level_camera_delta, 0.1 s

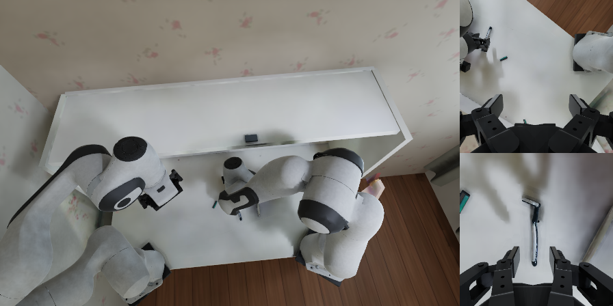R 13 1191 343, 6 97 -23, 96 0 28, 38. L -232 814 271, -1 100 0, -75 -1 -66, 85. Camera 1247, -2 88 47, 100 2 0

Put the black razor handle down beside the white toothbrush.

R498511502501501500500 L500500500
